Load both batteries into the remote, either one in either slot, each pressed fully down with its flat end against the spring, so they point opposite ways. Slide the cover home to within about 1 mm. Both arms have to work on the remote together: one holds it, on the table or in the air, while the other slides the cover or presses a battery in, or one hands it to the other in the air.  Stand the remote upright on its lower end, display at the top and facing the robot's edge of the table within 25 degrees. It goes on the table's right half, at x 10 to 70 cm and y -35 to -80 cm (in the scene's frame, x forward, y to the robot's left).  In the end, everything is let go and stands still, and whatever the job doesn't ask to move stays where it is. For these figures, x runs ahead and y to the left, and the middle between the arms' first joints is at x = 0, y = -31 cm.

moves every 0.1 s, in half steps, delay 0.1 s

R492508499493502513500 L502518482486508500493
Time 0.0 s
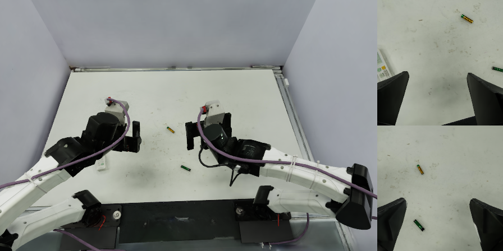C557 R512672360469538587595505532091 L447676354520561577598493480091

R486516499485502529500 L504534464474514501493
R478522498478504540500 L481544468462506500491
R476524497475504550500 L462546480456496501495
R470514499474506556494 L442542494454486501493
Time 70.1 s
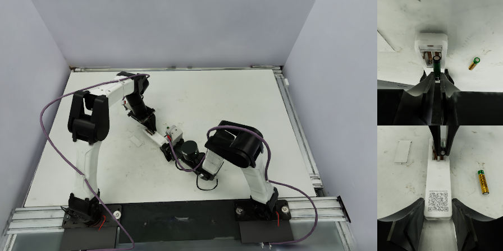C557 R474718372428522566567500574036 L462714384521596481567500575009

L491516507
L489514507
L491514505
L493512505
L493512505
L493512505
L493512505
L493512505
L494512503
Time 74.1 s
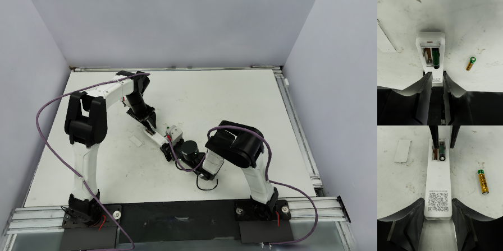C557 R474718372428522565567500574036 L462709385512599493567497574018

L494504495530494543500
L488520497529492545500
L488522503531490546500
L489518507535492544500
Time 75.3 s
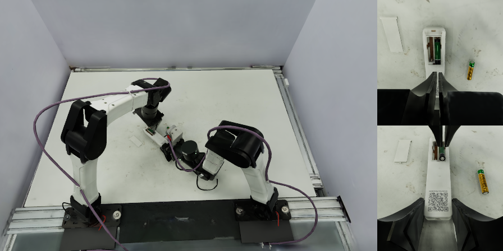C557 R474718372428522565567500574036 L461708384476594523566499575004

L498522498
L500524498
L502526496
L504522496
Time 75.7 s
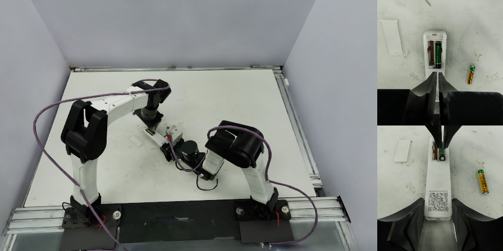C557 R474718372428522565567500574036 L461709384475594523565498576004

L502520496
L504516496
L502514496
L503514494
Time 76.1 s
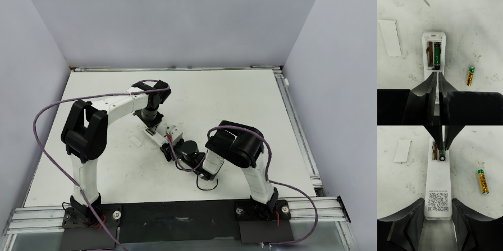C557 R474718372428522565567500574036 L461710384475594524565498576004

L501514494
L501514494
L500514496
L500512498
L500510498
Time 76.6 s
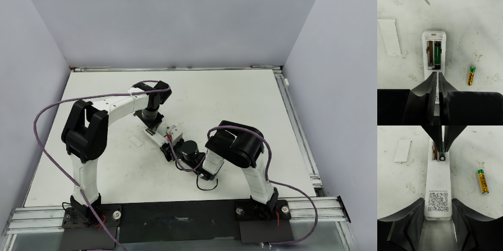C557 R474718372428522565567500574036 L461711383475594523565499576004

L500506500
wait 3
L504500498
L508502497
L508502499
L506502499
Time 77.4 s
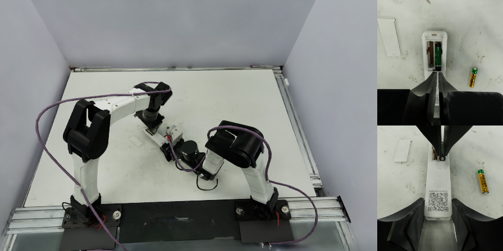C557 R474718372428522565567500574036 L462712383474594523566500575004

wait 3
L500506502
L500512502
L500520502
L498524500
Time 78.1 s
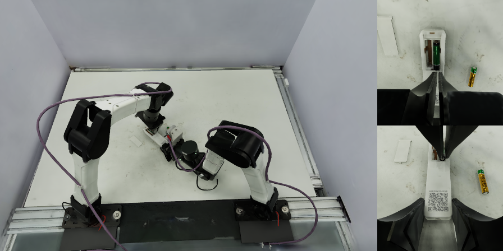C557 R474718372428522565567500574036 L462713383475594523566499575004

L498520498
L500512500
L492516497498500504500
L487522495495498508500
L476526497495498512500
L468532499495496513500
L457534503496496518500
L451534507498494520500
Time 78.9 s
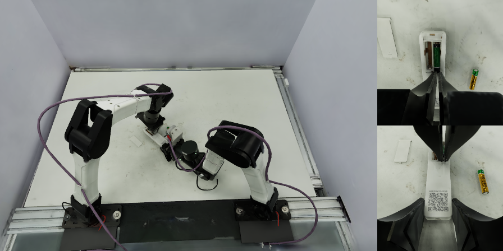C557 R474718372428522565567500574036 L462714383474594523566500575004

L444536512500494522500
L438536517501492524500
L442540520500496518495
L446542520497498510495
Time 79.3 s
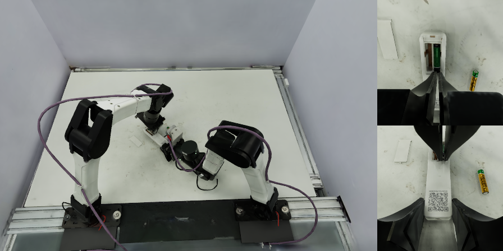C557 R474718372428522565567500574036 L461715384472593524565501576001

L456536515493500505500
L470532501490502503500
L475532493490502503500
L479532490488502501500
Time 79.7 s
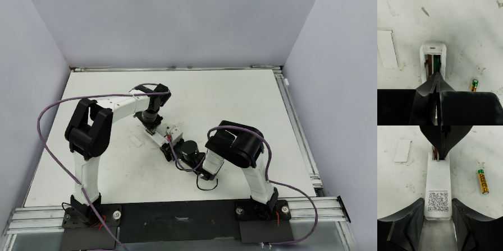C557 R474718372428522565567500574036 L459716386472593524565500576000

L481524494490502501500
L484514500494502499500
L487506505496502498500
L489498509498502498500
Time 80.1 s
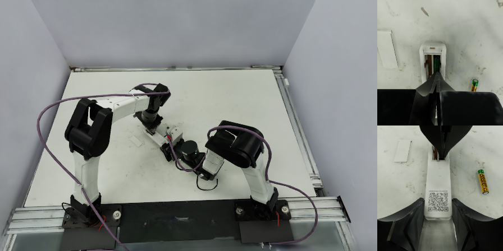C557 R474718372428522565567500574036 L459716386473593524566500575000

L489498509
L489498507
L489498507
L489500509
L489500507
L489500507
L489498507
L489500509
L493472505
L498444502
L502414502
L504392502
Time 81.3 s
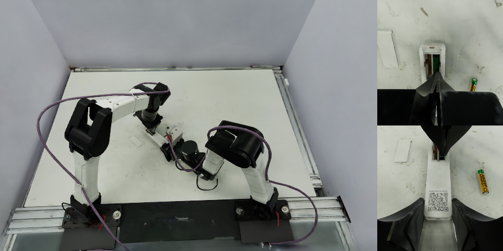C557 R474718372428522565567500574036 L460713387473593524566500575000

L518408502488500485514
L528434501475500475505
L542466501464502464518
L547498497454502461511
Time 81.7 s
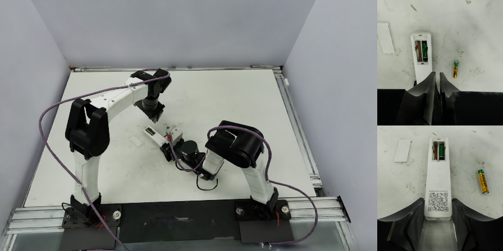C557 R474718372428522565567500574036 L465700392482596523565494576005

L549514489448504458524
L556508488449506454512
L553512490456506457508
L544516487464506462500
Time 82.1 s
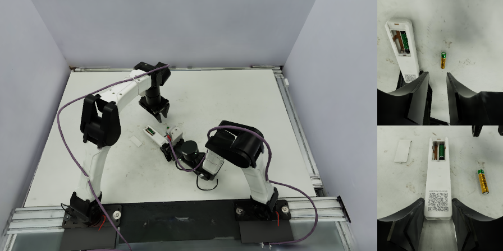C557 R474718372428522565567500574036 L472706395499600503564499577029

L534520482469506469500
L524506482478506476500
L517500490488504481500
L509498493494504485500
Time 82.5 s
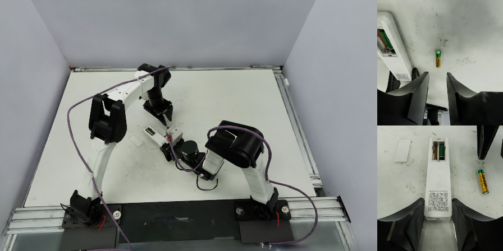C557 R474718372428522565567500574036 L476711393507599491564502576029

L505502494495502487500
L502508496495502489500
L502508496497502490500
L502506500497502490500
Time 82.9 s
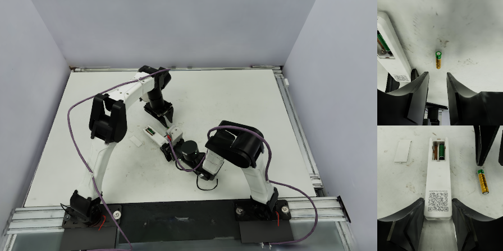C557 R474718372428522565567500574036 L476713392508599490565502576029

L500510498497502492500
L502504500497502490500
L500502498497502492500
L500498498497502492500
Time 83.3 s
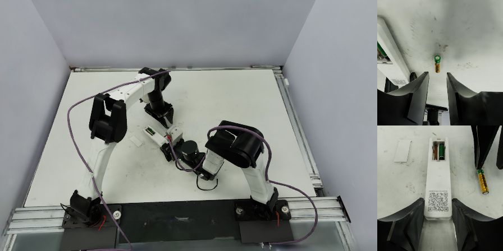C557 R474718372428522565567500574036 L477715393509599491565501576029

L500496498497502492500
L500496498497502492500
L500496496495502491500
L498496496497502494500
